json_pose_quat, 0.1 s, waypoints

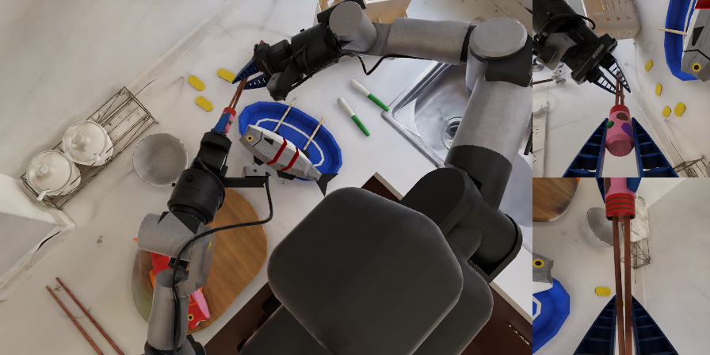R 473 -213 345, 46 73 -51, 70 5 71, 15. L 412 -117 397, 45 -81 -37, -10 37 -92, 28. Camera 141 30 1240, 15 -15 -98, -70 -71 0
{"right": {"position": [0.473, -0.213, 0.345], "rotation": [0.008, -0.476, -0.725, -0.497], "gripper": 0.015}, "left": {"position": [0.412, -0.117, 0.397], "rotation": [0.164, -0.168, 0.811, -0.536], "gripper": 0.028}}

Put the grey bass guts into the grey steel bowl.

{"right": {"rotation": [0.011, -0.477, -0.725, -0.497], "gripper": 0.011}, "left": {"position": [0.412, -0.116, 0.397], "rotation": [0.161, -0.167, 0.811, -0.537], "gripper": 0.019}}
